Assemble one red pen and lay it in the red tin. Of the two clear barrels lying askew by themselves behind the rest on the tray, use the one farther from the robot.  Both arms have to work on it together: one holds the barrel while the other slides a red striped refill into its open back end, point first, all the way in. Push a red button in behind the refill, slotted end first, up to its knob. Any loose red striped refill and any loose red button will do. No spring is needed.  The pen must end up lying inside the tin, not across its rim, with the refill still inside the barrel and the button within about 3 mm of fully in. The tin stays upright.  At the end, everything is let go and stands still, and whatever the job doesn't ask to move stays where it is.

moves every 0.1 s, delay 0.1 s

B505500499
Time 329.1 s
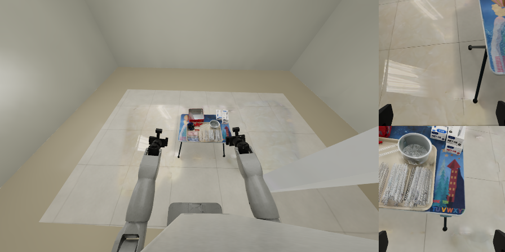C553 R585685356511562578598483500090e576654206 L440686355493561579599517496089e446654205 E500553

B510499500
B515499500
B518498500
B520498500
B520497500
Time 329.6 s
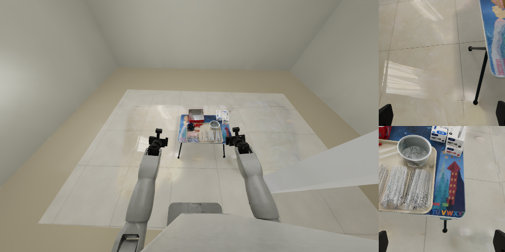C553 R588683363510562578598483501090e579651212 L442684362492561578599517497089e449651210 E500553

B520497500
B520497500
B520497500
B520497500
B520497500
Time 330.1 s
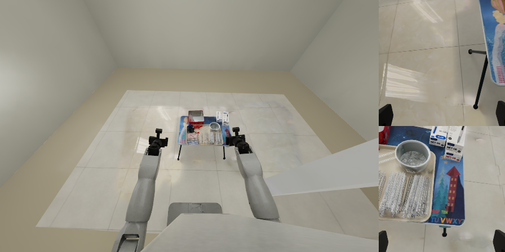C553 R585680357511562578598483500090e575649207 L439681357493561579599517496089e445649205 E500553

B520497500
B520497500
B520497500
B520497500
B520497500
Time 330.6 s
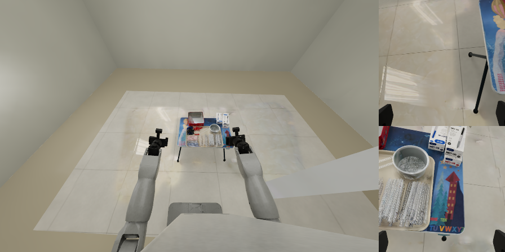C553 R587683364510562578598483502090e579651213 L441684362492561578599517497089e449651211 E500553

B519497500
B519497500
B519497500
B520497500
B520497500
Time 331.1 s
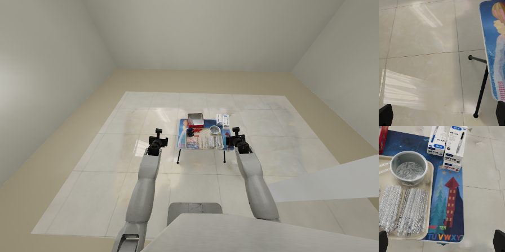C553 R583685367509562578598483502090e576654216 L437687363491561578599517498089e446654212 E500553

B520497500
B520497500
B520497500
B520497500
B520497500
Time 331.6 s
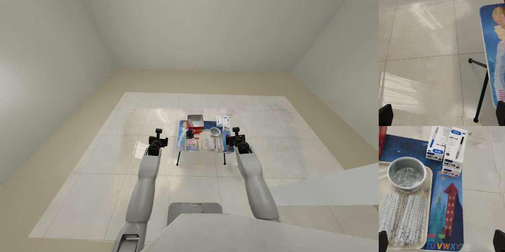C553 R589682363510562578598483501090e580651212 L443684362492561578599517497089e449651210 E500553

B520497500
B520497500
B520497500
B520497500
B520497500
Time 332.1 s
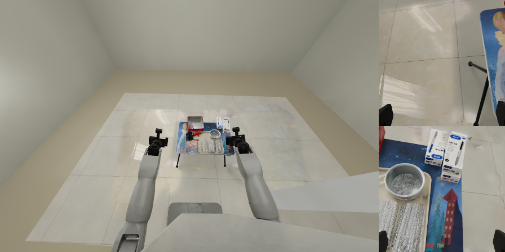C553 R582687361510562578598483502090e575656210 L436689359492561578599517498089e444656207 E500553

B519497500
B519497500
B519498500
B520498500
B520498500
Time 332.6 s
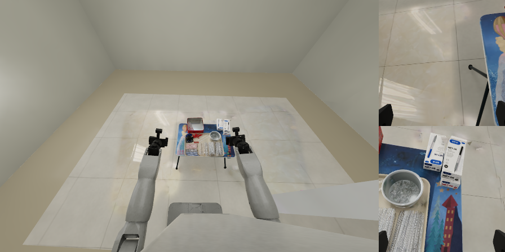C553 R589683362510562578598483502090e581652211 L443685360492561578599517497089e451652208 E500553

B520497500
B520497500
B520497500
B520497500
B520497500
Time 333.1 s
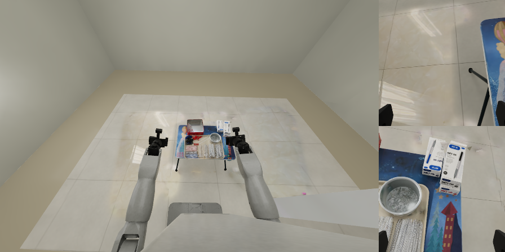C552 R589679368510562578598483501090e581648217 L443681366492561578599517497089e450648215 E500553

B520497500
B520497500
B520497500
B520497500
B520497500
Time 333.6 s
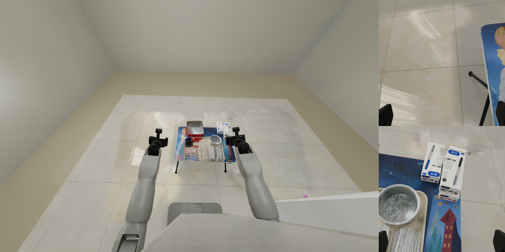C553 R587683364510562578598483501090e579652213 L442684363492561578599517497089e449652211 E500553

B519497500
B519497500
B519497500
B520497500
B520497500
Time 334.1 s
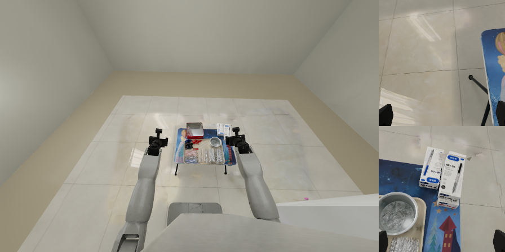C553 R587682363511562578598483501090e577650212 L441683362493561579599517496089e447650211 E500553

B520497500
B520497500
B520497500
B520497500
B520497500
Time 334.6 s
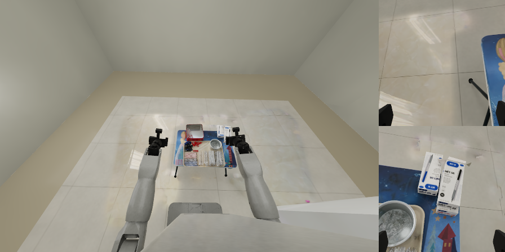C553 R588683364510562578598483501090e579652213 L442685363492561578599517496089e449652211 E500553

B520497500
B520497500
B520497500
B519497500
B519497500
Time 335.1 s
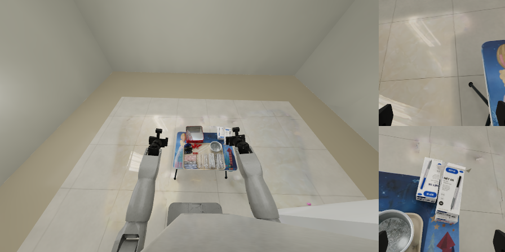C553 R588680365510562578598483502090e580649214 L442681362492561578599517498089e450648211 E500553

B519497500
B520497500
B520497500
B520497500
B520497500
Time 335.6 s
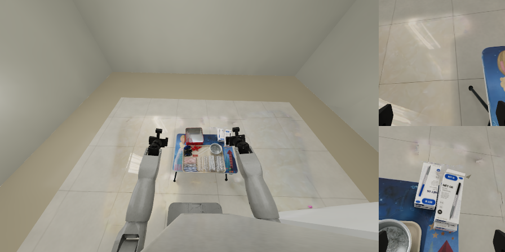C553 R588683364510562578598483501090e580652213 L442685362492561578599517497089e449652211 E500553

B520497500
B520497500
B520497500
B520497500
B520497500
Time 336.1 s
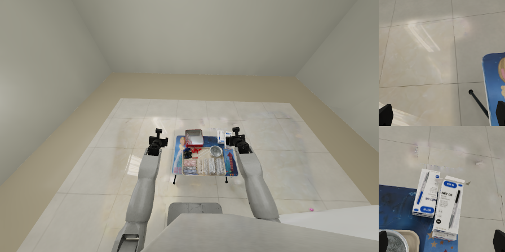C552 R592683365510562578598483501090e584652214 L447684363492561578599517497089e454651211 E500553

B520498500
B519498500
B519497500
B519497500
B520497500
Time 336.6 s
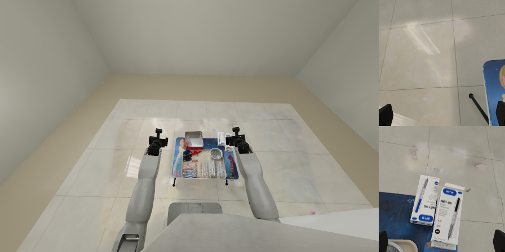C553 R588684363510562578598483501090e579653212 L442685361492561578599517497089e448653210 E500553

B520497500
B520497500
B520497500
B520497500
B520497500
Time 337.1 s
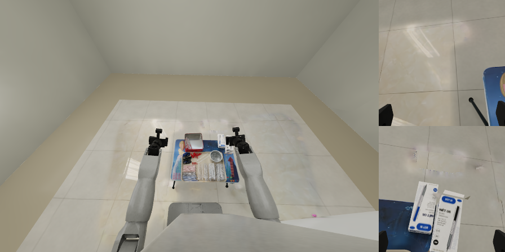C553 R590684363510562578598483502090e582652212 L444685361492561578599517497089e452652209 E500553

B520497500
B520497500
B520497500
B520497500
B520497500
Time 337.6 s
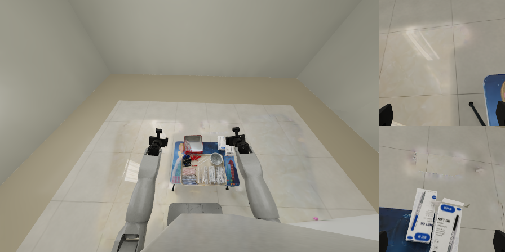C553 R586682363510562578598483501090e578651212 L441684362492561578599517497089e447651210 E500553

B520497500
B520497500
B519497500
B519497500
B519497500
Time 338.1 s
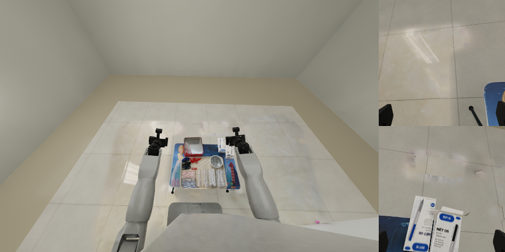C553 R588686361510562578598483501090e579654211 L443687360492561578599517497089e449654209 E500553

B520497500
B520497500
B520497500
B520497500
B520497500
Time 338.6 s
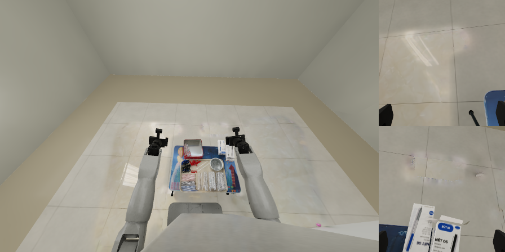C553 R589683361510562578598483501090e580651210 L443684359492561578599517497089e450651208 E500553

B520497500
B515498500
B510499500
B505499500
hold
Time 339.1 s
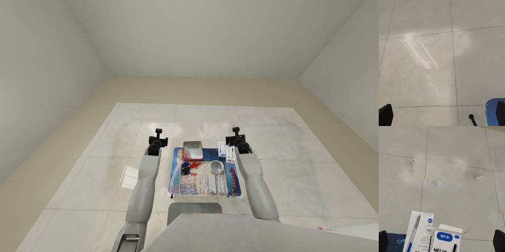C553 R585684364509562578598483502090e578653213 L439685360491561578599517498089e448653209 E500553

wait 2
L502501500500501500500e500500500
L508504501501505500500e498500499
L517509501501510501500e497500498
L526515499501515502500e495499497
L534522495501520502500e493499496
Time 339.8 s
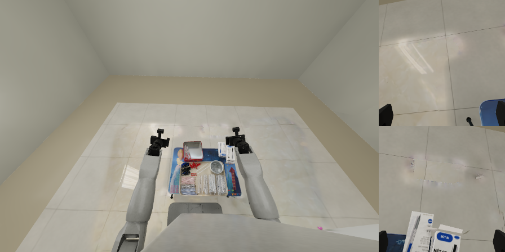C553 R585684364509562578598483502090e578653213 L446687361501560580598517486089e447652209 E500553

L538528490500524503500e491499495
L540536481498527504500e490499494
L543541472496530505500e490498494
L543545462494532506500e489498493
L540549451492534506500e489498493
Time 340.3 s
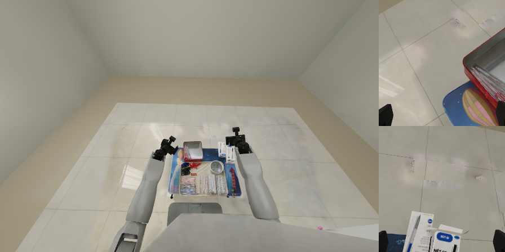C553 R585684364509562578598483502090e578653213 L469703351536563568577521440089e443652207 E500553

L533551442490535507500e489498493
L523552436488533508500e489498493
L515549434487532508500e489498494
L507544435487529507500e490498495
L498538440488525507500e492498495
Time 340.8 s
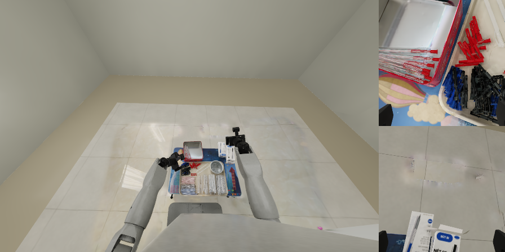C553 R585684364509562578598483502090e578653213 L483727320557579524526511404089e439651204 E500553

L493530448490521506500e493498495
L493522460492516505500e494499497
L495513476495510503500e496499498
L497506491498504502500e498500500
L498502498
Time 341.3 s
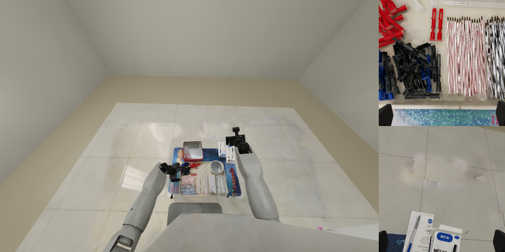C553 R585684364509562578598483502090e578653213 L481736304554584502502500400089e437651203 E500553

hold
hold
hold
R493505495498492498500 L499500500500500500460
R485510490496484496500 L499500500500500500460
R486513487495481494494 L500500499500500500460
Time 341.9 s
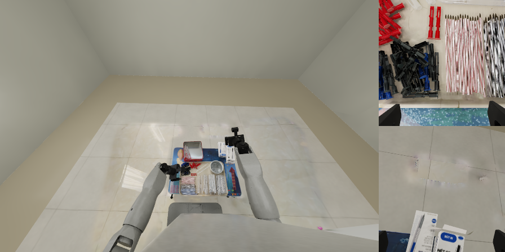C553 R579686362501564577597482514090e583652212 L481737303554584501502500400054e437650203 E500553

R493512486495482493494 L500500500500500500460
R491510487496481493493 L500500499500500500462
R487510487496480494500 L500500499500500500478
R487510488496481494495
R489510489496482494500
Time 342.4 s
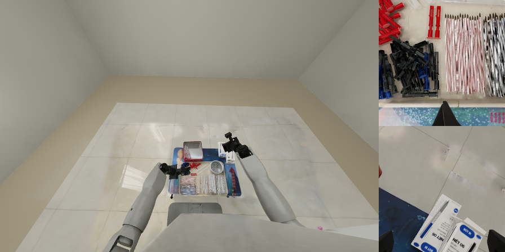C553 R571693354483571568585476547078e602647212 L481737303554584501502500400000e437650203 E500553

R489509491496481494495
R489508492496481494500
R491510491496481493494
R490509492496482494500
R489509491496482494495
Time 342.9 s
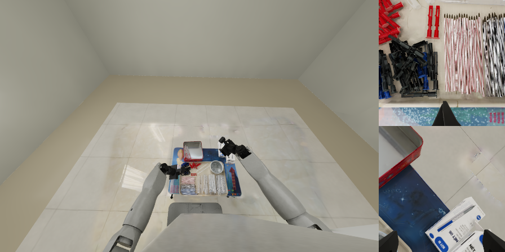C553 R562698348468578553562475574069e616641218 L481737303554584501502500400000e437650203 E500553

R489509492496481494500
R488509492496481494495
R490508494496482494500
R489507494497482495494
R487508493497481495500
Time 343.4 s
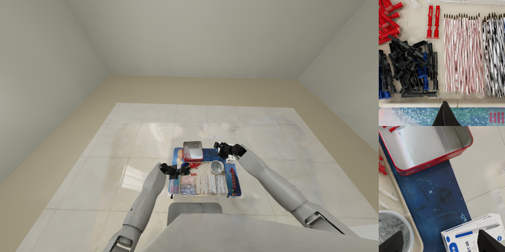C553 R553704341460585534531477592061e623636227 L481737303554584501502500400000e437650203 E500553

R487509492496481495495
R487509493496481495500
R487508495496482495495
R487508494496482495500
R485508494497482495495
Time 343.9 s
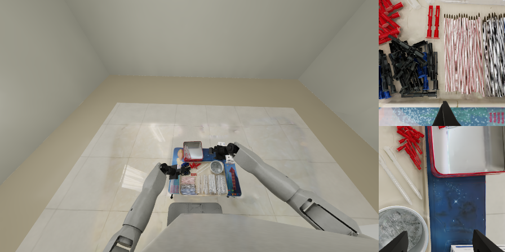C553 R546710334460591513496485599053e623633238 L481737303554584501502500400000e437650203 E500553

R485509493497481495500
R481510492496481495494
R480511492496481495500
R479515492496482495493
R479519491496482495500
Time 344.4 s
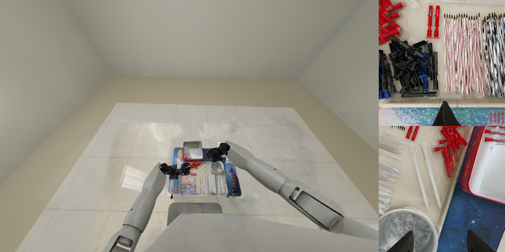C553 R539717328468594493463494593043e617633247 L481737303554584501502500400000e437650203 E500553

R480526491497485496492
R480529492498489497495
R483529493499492497500
R489519495499495498500
R491516498500499499495
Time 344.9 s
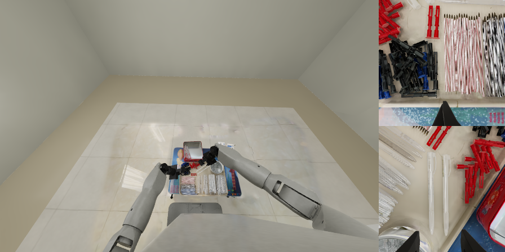C553 R531731322476596483445501584035e607636253 L481737303554584501502500400000e437650203 E500553

R494516501501500499495
R496517499
R496515497501500499500
R496512498
R496510499
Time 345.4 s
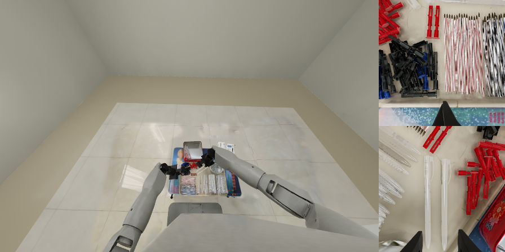C553 R530737323478596486446500584030e603638254 L481737303554584501502500400000e437650203 E500553

R495509497
R496509497
R497509497
R497509497500500499500
R498506498
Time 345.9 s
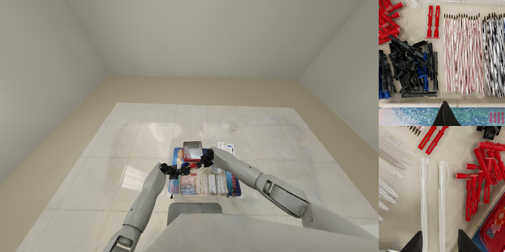C553 R528740322478597486446500584030e600638254 L481737303554584501502500400000e437650203 E500553

R497503498
R499501499
hold
hold
R499510499502500498500
R498519499504500495500
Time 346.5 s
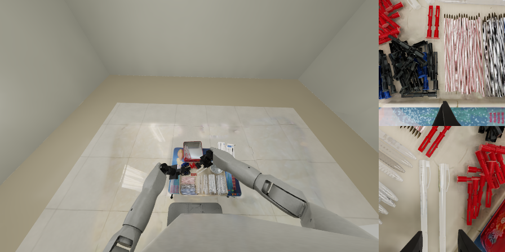C553 R528742323479597487446499584030e598639254 L481737303554584501502500400000e437650203 E500553

R497523497503499494491
R493518496502499496491
R494513500503500497500
R497507501
R499507500501500498500
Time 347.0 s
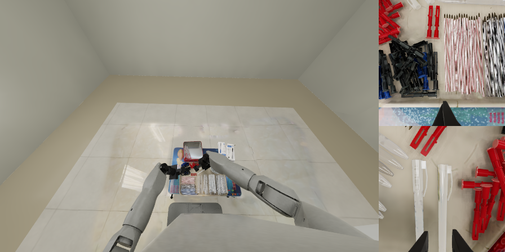C553 R526750321486599492445499584020e593641254 L481737303554584501502500400000e437650203 E500553

R500507500501500498500
R500508500501500497500
R497507500
R496507500502500498500
R497507500
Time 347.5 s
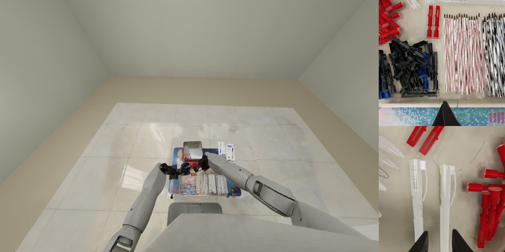C553 R527754321490599494445500584020e591641254 L481737303554584501502500400000e437650203 E500553

R498504500
hold
hold
hold
R499502502
R498504502
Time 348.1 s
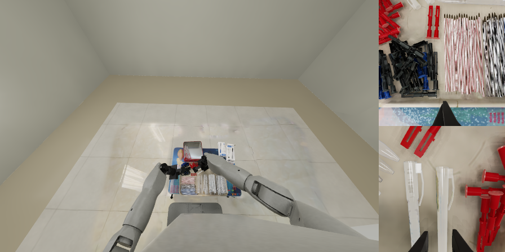C553 R527755321491599495446500584020e589642254 L481737303554584501502500400000e437650203 E500553

R498506501
R498507501
R499506501
R499503501500499500480
R499502502501500500479
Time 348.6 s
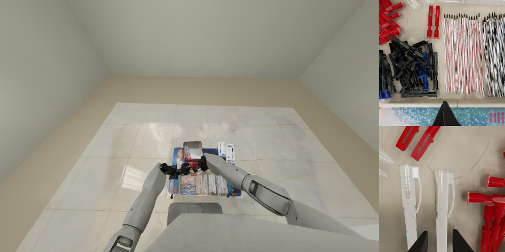C553 R527757321492599492445502584009e587642255 L481737303554584501502500400000e437650203 E500553

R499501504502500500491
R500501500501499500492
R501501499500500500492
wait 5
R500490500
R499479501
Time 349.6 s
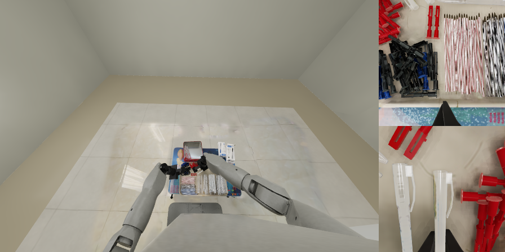C553 R526757322491599494445500584009e588641255 L481737303554584501502500400000e437650203 E500553

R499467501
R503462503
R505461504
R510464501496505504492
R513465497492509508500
